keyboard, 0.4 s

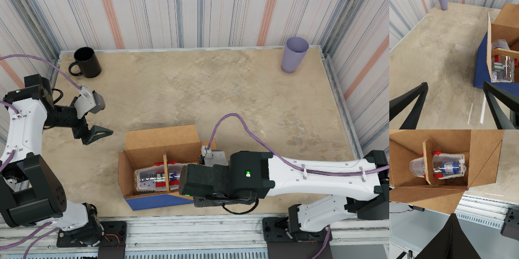R 22 723 227, -26 94 22, 96 24 12, 0. L -268 730 450, 70 65 30, 39 0 -92, 91. Camera 936, -1 87 50, 100 1 0

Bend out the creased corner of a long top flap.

R> f10 l1
